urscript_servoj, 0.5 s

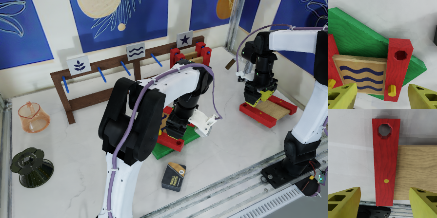R joints -6 95 70 -75 4 -15, 245 -344 88, -19 -3 -98, 16 -99 0, 53. L joints -56 111 95 -70 -10 84, 240 4 105, 17 6 -98, -65 76 -6, 57. Camera -200 257 693, 65 -29 -70, -41 -91 0
servoj([-0.1077, 1.6587, 1.2210, -1.3095, 0.0626, -0.2558]) # right
rq_move(108) # right
servoj([-0.9764, 1.9426, 1.6517, -1.2213, -0.1808, 1.4707]) # left
rq_move(100) # left

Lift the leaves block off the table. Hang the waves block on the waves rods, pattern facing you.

rq_move(107) # right
servoj([-0.9875, 1.9321, 1.6209, -1.2716, -0.2543, 1.4861]) # left
